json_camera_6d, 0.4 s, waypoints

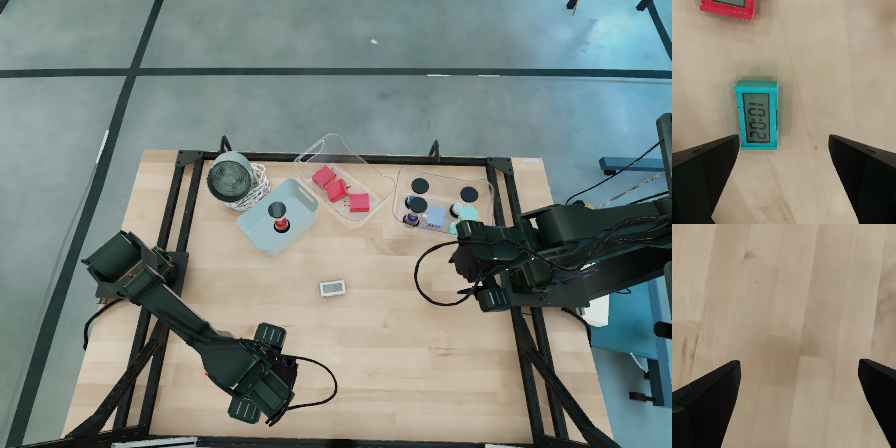R 265 112 790, -42 43 80, -14 -90 41, 65. L -155 332 815, 8 43 90, 27 -88 40, 65. Camera 935, 1 -41 -91
{"right": {"position": [0.265, 0.112, 0.790], "rotation": [-0.896, -0.062, -0.440, -0.141, -0.900, 0.413], "gripper": 0.065}, "left": {"position": [-0.155, 0.332, 0.815], "rotation": [-0.960, -0.213, 0.183, 0.270, -0.878, 0.395], "gripper": 0.065}}

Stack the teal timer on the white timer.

{"right": {"position": [0.264, 0.112, 0.790], "rotation": [-0.896, -0.062, -0.440, -0.141, -0.900, 0.413], "gripper": 0.066}, "left": {"position": [-0.163, 0.364, 0.838], "rotation": [-0.953, -0.234, 0.194, 0.294, -0.872, 0.391], "gripper": 0.066}}
